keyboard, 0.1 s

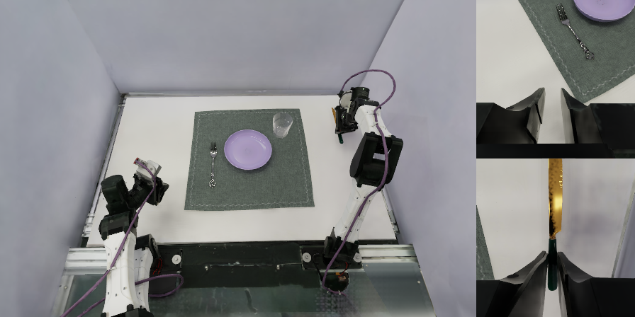R 425 885 664, 1 88 47, 100 -2 1, 11. L -256 816 379, 43 43 80, 88 -1 -47, 25. Camera 957, 0 86 51, 100 0 0

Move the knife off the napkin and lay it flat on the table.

R> d2 f7 w3 x11
